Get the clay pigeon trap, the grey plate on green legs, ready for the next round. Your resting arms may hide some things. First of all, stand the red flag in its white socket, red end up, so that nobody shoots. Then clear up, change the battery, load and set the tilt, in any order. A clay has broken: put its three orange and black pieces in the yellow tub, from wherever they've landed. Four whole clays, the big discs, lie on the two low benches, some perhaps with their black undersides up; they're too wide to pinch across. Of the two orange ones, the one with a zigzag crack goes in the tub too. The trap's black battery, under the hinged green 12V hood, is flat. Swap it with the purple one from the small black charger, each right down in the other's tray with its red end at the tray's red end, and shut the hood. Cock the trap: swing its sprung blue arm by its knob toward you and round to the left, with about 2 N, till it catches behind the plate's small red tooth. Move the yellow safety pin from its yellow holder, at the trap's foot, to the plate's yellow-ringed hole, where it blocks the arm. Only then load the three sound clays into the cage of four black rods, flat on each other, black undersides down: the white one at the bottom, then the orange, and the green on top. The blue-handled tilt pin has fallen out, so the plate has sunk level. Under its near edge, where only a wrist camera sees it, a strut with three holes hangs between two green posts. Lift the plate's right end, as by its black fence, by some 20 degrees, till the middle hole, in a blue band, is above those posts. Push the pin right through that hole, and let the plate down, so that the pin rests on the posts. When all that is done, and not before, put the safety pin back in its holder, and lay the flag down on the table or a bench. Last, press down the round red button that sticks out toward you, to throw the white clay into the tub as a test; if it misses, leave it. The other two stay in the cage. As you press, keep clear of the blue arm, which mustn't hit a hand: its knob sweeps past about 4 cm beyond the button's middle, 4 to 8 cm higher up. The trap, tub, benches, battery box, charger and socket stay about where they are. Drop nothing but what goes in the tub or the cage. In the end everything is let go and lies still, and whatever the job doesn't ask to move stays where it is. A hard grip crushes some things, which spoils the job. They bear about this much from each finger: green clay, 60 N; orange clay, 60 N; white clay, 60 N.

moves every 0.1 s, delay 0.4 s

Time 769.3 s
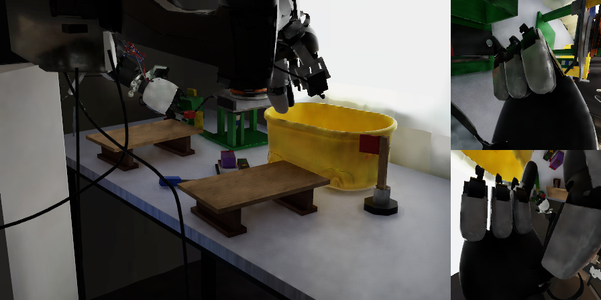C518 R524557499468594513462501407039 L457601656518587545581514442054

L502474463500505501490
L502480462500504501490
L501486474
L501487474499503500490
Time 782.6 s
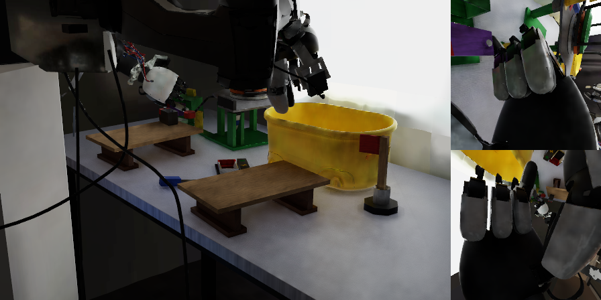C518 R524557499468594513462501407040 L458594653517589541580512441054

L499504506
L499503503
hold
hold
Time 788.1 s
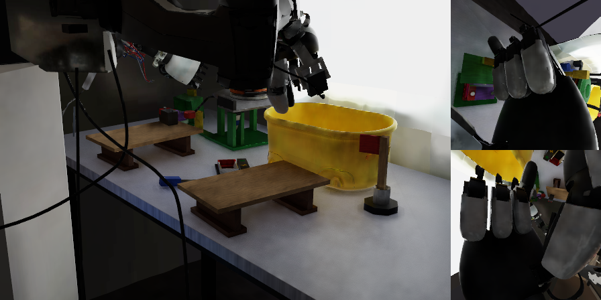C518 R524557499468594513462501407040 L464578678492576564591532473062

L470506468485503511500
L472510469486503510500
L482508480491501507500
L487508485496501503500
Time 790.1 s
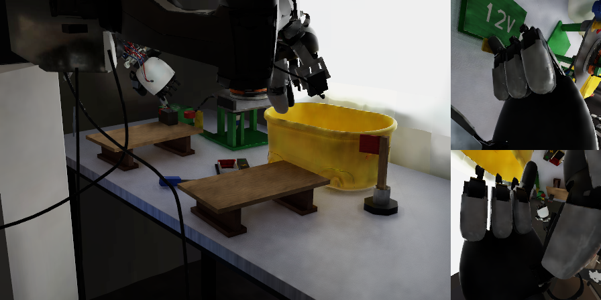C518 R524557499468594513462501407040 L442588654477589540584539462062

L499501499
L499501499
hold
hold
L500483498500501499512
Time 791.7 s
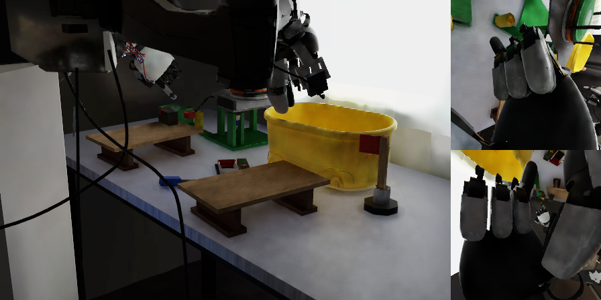C518 R524557499468594513462501407040 L450578639496592538578527443070

L517489476499511492500
L516490477498510492500
L510492488500505494500
L508493491500504495500
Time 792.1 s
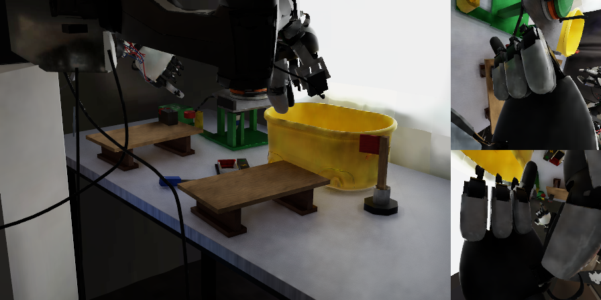C518 R524557499468594513462501407040 L457575629512593536570518431070

L508493490500504496500
L508493490500505496500
L507493492500504496500
L506494495501503496500
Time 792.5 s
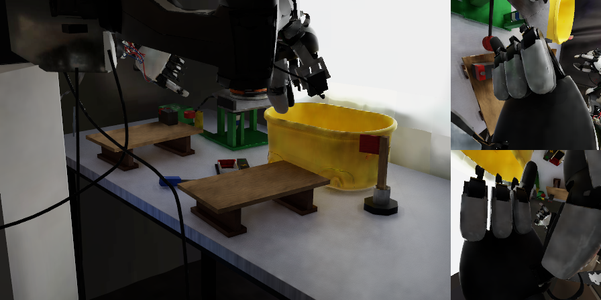C518 R524557499468594513462501407040 L461573621523592532563511423070

L506494495501503497500
L505495495500502497500
L505495496500502497500
L505495496501502497500
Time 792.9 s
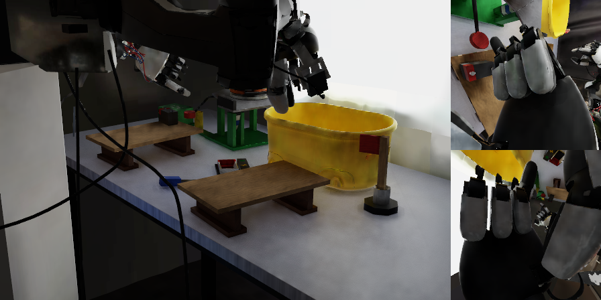C518 R524557499468594513462501407040 L463572617529591530559508419070

L504495499
L503496501
L502496503
L502496504
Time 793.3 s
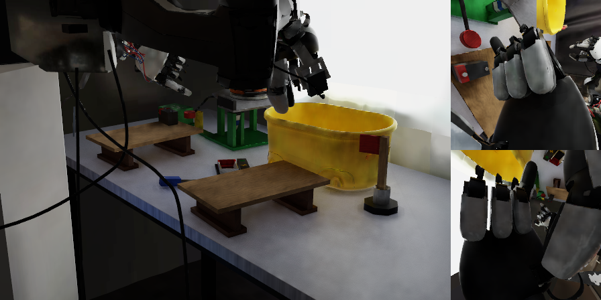C518 R524557499468594513462501407040 L464572614532590528556506417070

L502496504
L502496504
L501497503
L501498502
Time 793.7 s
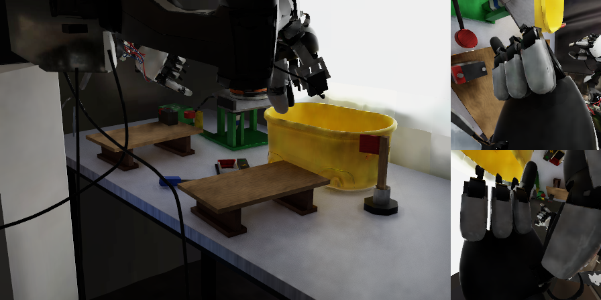C518 R524557499468594513462501407040 L465572613533590527555505417070

hold
hold
hold
hold
L492508490
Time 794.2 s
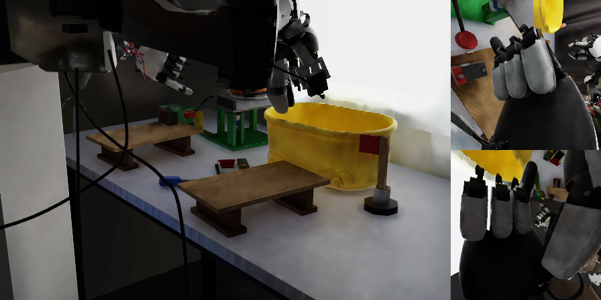C518 R524557499468594513462501407040 L465571613534590528555505417070

L485516480
L484517480
L485519479497499502500
L487518482
L487518482498498501500
L490514486497498501500
L495514492
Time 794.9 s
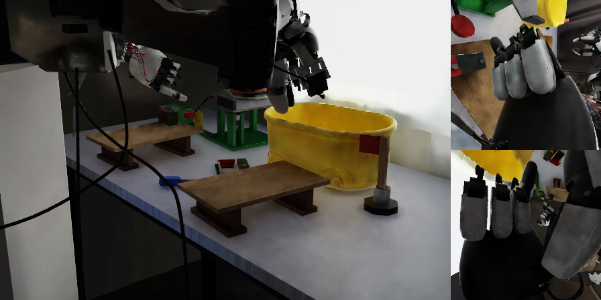C518 R524557499468594513462501407040 L461575608535589530555507417070

L498514497
L499515498
L499513498
L500511498
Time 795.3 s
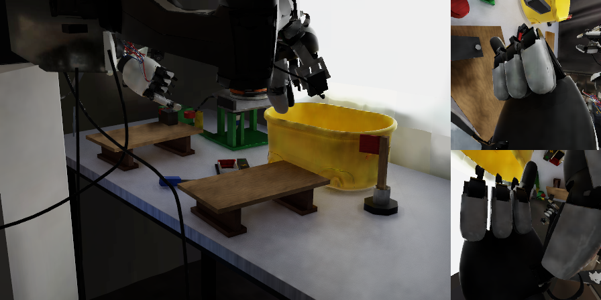C518 R524557499468594513462501407040 L458580604534590529556506417070

L500510499
L500510499
L499510498
L499508498
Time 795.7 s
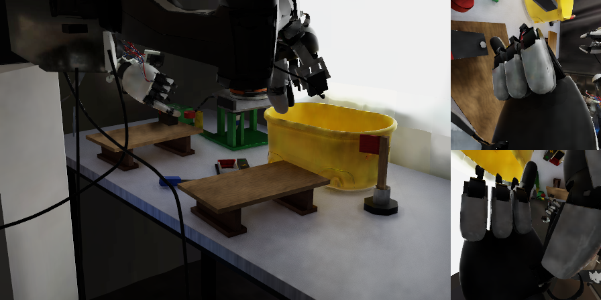C518 R524557499468594513462501407040 L457584603533590529557506418070

L499504498
L500502499
hold
hold
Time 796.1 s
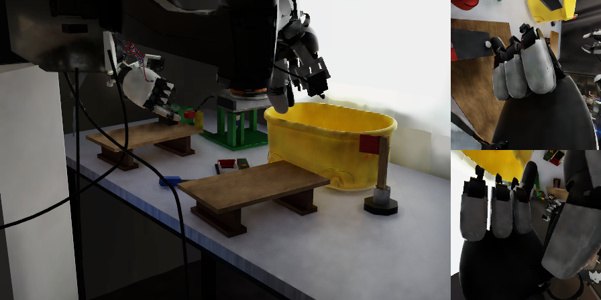C518 R524557499468594513462501407040 L457587603533590529557505418070

hold
L500501499500500500460
L500501499500500500460
L500500500500500500460
L500500500500500500460
L500500499500500500460
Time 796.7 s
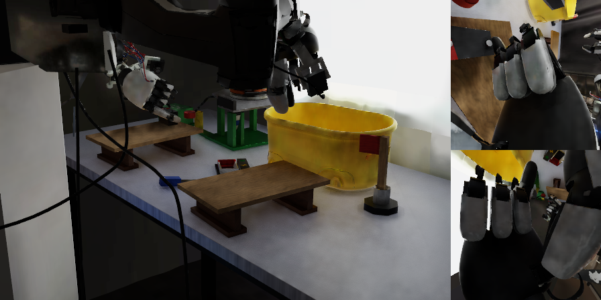C518 R524557499468594513462501407040 L457588603533590529557505418067

L500500500500500500460
hold
hold
hold
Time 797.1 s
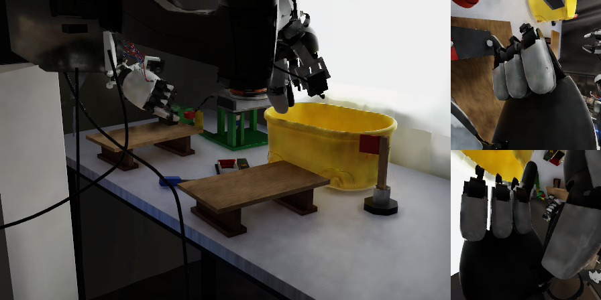C518 R524557499468594513462501407040 L457588603533590529557505418053

hold
L500481499
L500461499
L510461489500504499490
L520470481501508499490
L522481477501508499490
L520492473501508499490
L521498472501508498490
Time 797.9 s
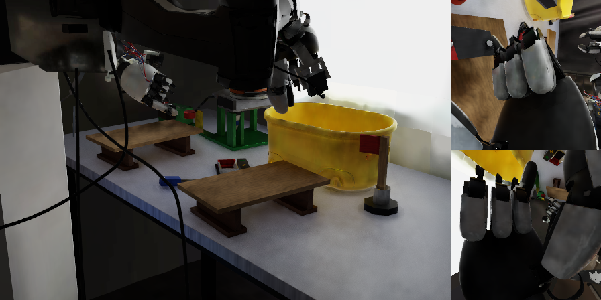C518 R524557499468594513462501407040 L457582601533591527556505417052

L521502471500508498490
L521505469500508499490
L522507468500508499490
L521508468500508499490
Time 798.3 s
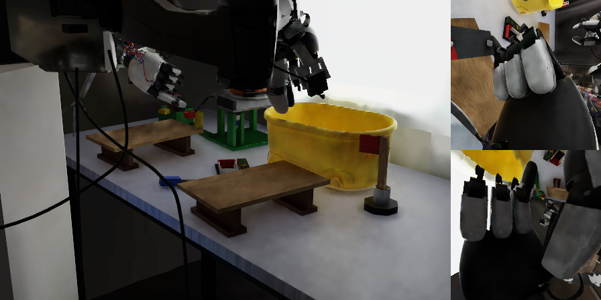C518 R524557499468594513462501407040 L464576592536590524547505412052

L521510468500508499490
L522512468500508499490
L522512469500507498490
L522513468500507499490
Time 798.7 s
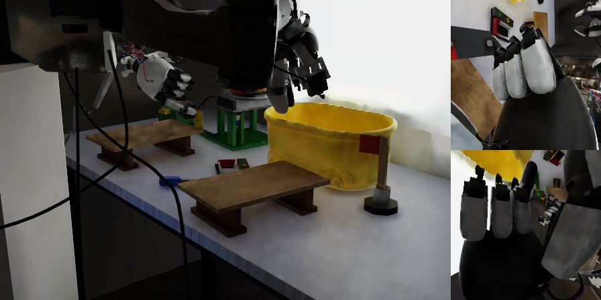C518 R524557499468594513462501407040 L472578582538590521538505408052

L522515467499507500490
L522514468500507499490
L522515469500507499490
L521515472500507499490
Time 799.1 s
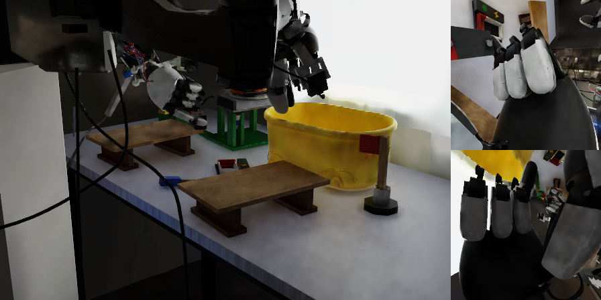C518 R524557499468594513462501407040 L480583571541590518530506405052

L520513476499506499490
L516511480499504500490
L513509485500503500490
L511508489
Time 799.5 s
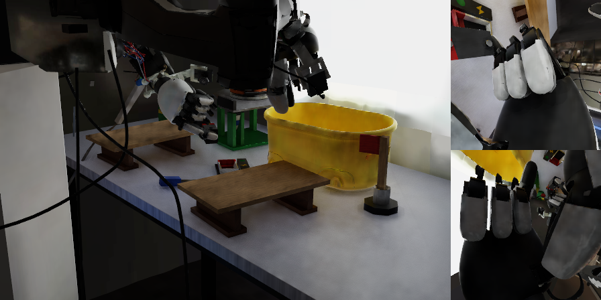C518 R524557499468594513462501407040 L487588560542590515521506402052

L509507492500502500490
L507506493
L507504494500502500490
L506504494
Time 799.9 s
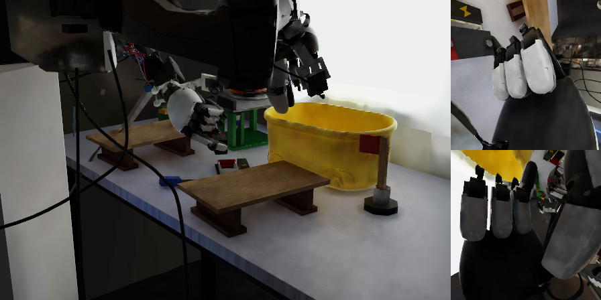C518 R524557499468594513462501407040 L493592554543590512516506402052

L506504495
L506504495500501500490
L504503497
L502501499
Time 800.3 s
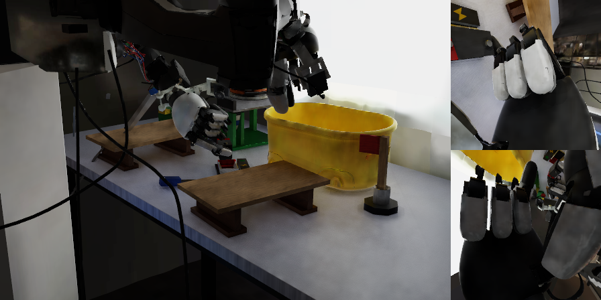C518 R524557499468594513462501407040 L495594551543590511514506401052

hold
hold
hold
L501504501
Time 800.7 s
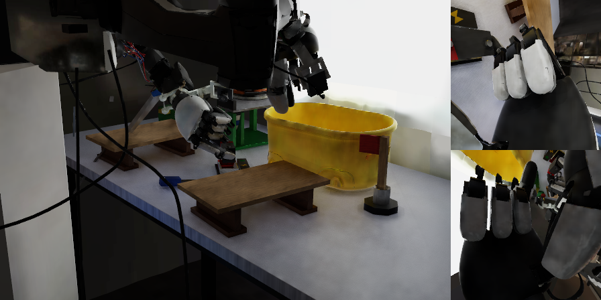C518 R524557499468594513462501407040 L497595550543590511513506401052

L501508501
L500510500
L499510499499501501490
L499509499
L500508499
L500508499
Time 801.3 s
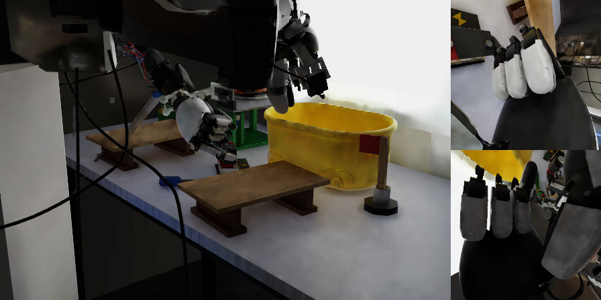C518 R524557499468594513462501407040 L498597550543589512513507401052

L500505499
L499502499
hold
hold
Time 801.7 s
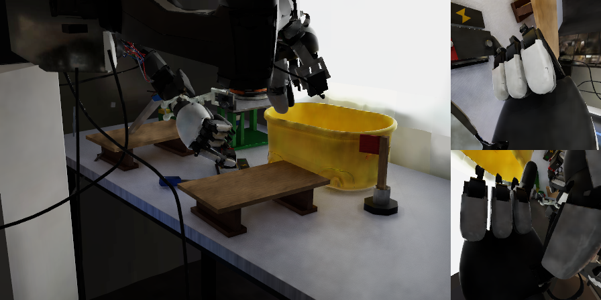C518 R524557499468594513462501407040 L498600550543590511512506401052

hold
R500500500500500500488 L500500500499500500519
R500500500500500500488 L500500500499500500519
R500500500500500500492 L500500500500500500516
L500500500500500500510
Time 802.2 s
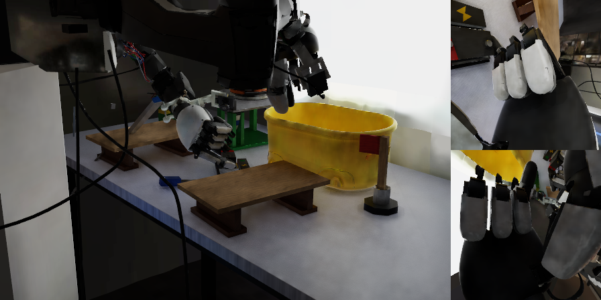C518 R524557499468594513462501407040 L497601550543590511512506401052

R499499515499502503500 L500488500500500500507
R499498530498504505500 L500476500500500500506
R499497532497501502500 L500474501500500499505
R496497536497500501500 L497480499503500497505
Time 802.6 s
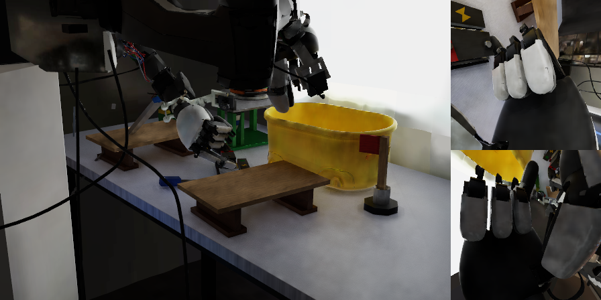C518 R524557499468594513462501407033 L498601550543590510512505401059

R494498539497502502500 L493486495505500495505
R494499540497501501500 L491488490505501495505
R491500541498502502500 L486492490503500496500
R490501542498503502500 L483495492502499495500
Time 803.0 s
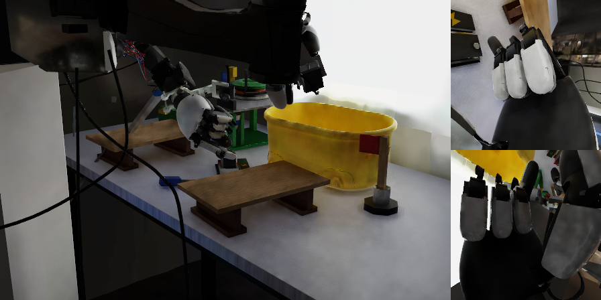C518 R523557507463592513456496410033 L498594549543590510512505401061

R490501540497503501500 L481499493500498497500
R488503540497503501500 L480501494499497497500
R487503541497504501500 L479502494499496496500
R487504540497504501500 L478504493498496497500
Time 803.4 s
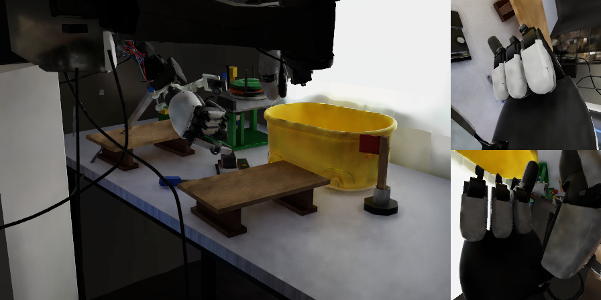C518 R521557521460590515451492413033 L494590546551585514511510401062

R485504540498505500500 L477505492498496498500
R483505540499506500500 L477504492498496497500
R483506538498505500500 L477504492497496497500
R482507538498505500500 L475504491497496498500
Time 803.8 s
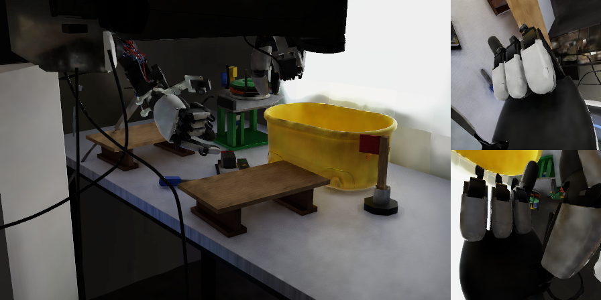C518 R518557534458590515444488418033 L488590543557581516515509401062

R482507538499506500500 L474504490497495497500
R482507537499506500500 L474504488496495497500
R480509536499506500500 L472505487496494497500
R479510535499507500500 L471505487497494497500
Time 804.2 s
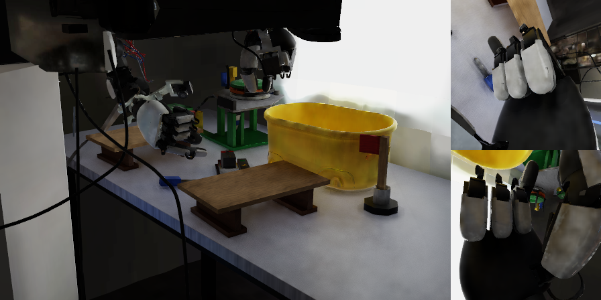C518 R513559550459589518436486425033 L479591541562576518520507402062

R480510532499506500500 L471506487496495498500
R484507523499503500500 L480505490497496499500
R487506517499503500500 L483506493498496499500
R489506514499503500500 L484505495499496498500
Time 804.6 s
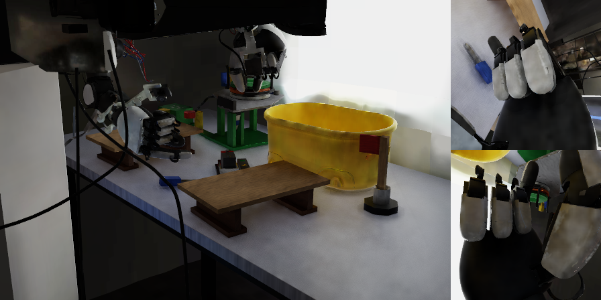C518 R508562561460589522429485431033 L470591538567572521526505403062

R491507512499503500500 L483506495498497498500
R492506511500503500500 L486506496498497499500
R492505509 L489505498
R494504507499502499500 L491504498499498499500
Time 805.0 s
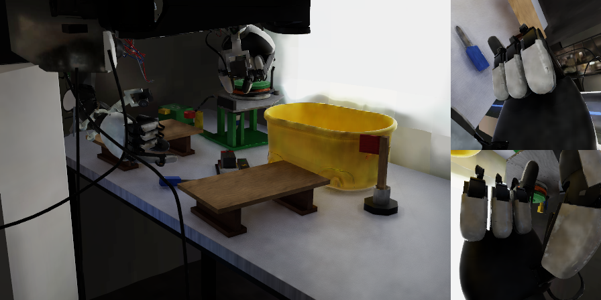C518 R502564569461589523426484435033 L463593535568569524531502405062

R495504506 L492503498500498499500
R495503506500502500500 L492504498
R495503507 L492504498500498499500
R497503505 L494503499
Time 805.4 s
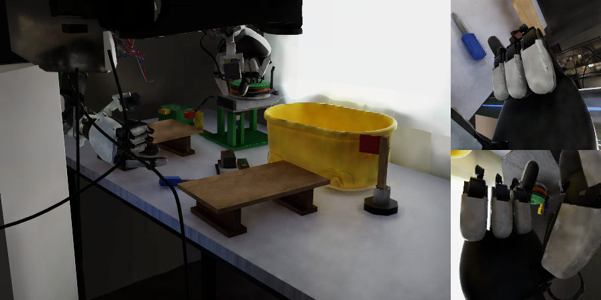C518 R500566572462589525423484438033 L458594533569568525534500406062

R498502503 L497502498
hold
hold
hold
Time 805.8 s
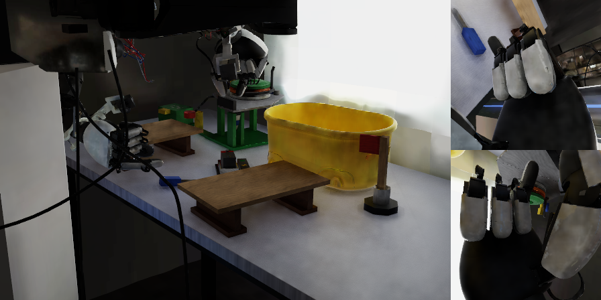C518 R499567574462589525422484439033 L455595533570567527535501406062

hold
L502506488500499500476
L505513476500499500476
L509520472498500501483
L511521476498500501494
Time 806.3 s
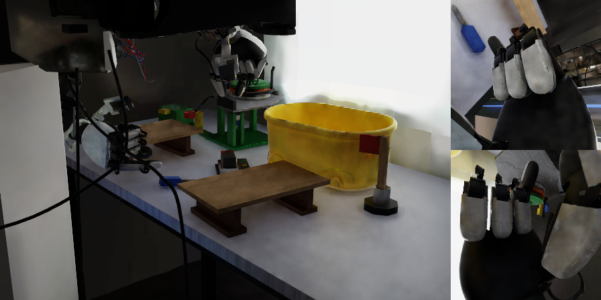C518 R498567575462589525422484439033 L454595533569567527536500407062

L508514486
R501505500 L509512495
R502509500 L511511501
R501510500 L512511505
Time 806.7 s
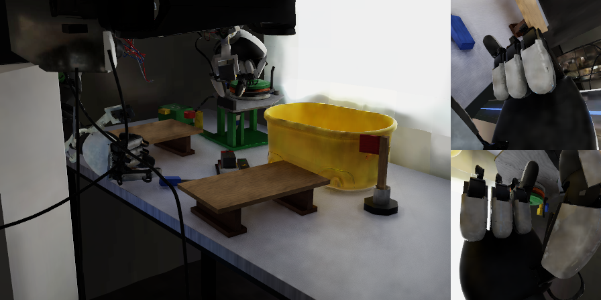C518 R498567575462589525422484439033 L457600526569567528537501407043

R501508500500501500500 L510510504
R501505501 L506506502
R500505500 L503503500
R499507500
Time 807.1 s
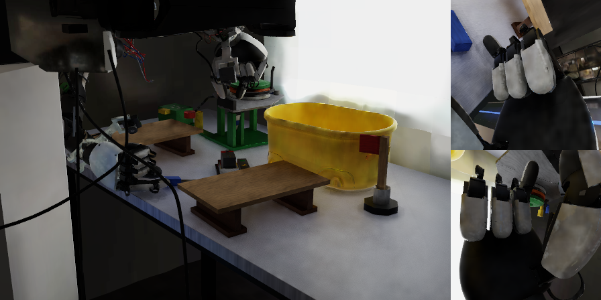C518 R499569575463589525422484440033 L461604525569567528537500407043

R499508500
R499509500
R499508500
R500505500
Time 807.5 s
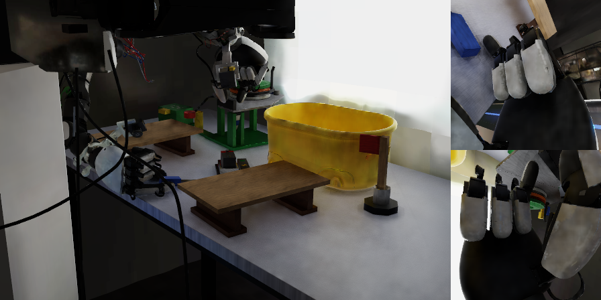C518 R499571575463589526421485441033 L463606526569567528537500407043

R500502501
R499502500
hold
R499502500
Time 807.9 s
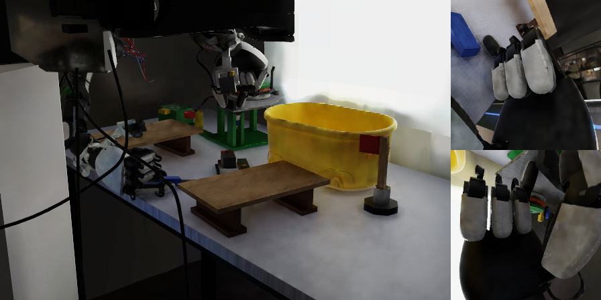C518 R499574575463589526421485441033 L463607526569567528537501407043

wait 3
R500501500499500501468 L500500500500500500460
R500501500499500501468 L500500500500500500460
R500500500500500500480 L500500500500500500472
R501498501500500499494 L500500500500500500487
R500498500500500500494 L500500500500500500487
R500498500500500500494 L500500500500500500487
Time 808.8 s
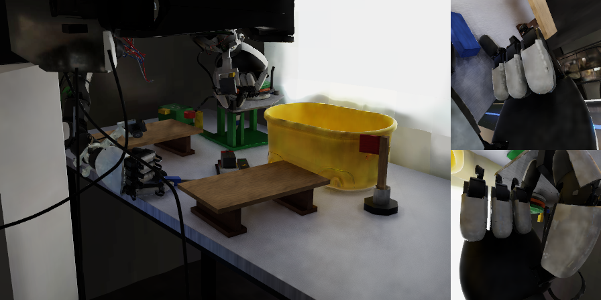C518 R499575575462589525421484441009 L463607526569567528537501407017

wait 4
R500497501498500499494 L500485500
R500494501496500497494 L500470501
R499493501496500497494 L500463502
R498492502496500497494 L504467515501499499490
R498491502495501497494 L507471526502497498490
R498491502496501497494 L509475530503497497490
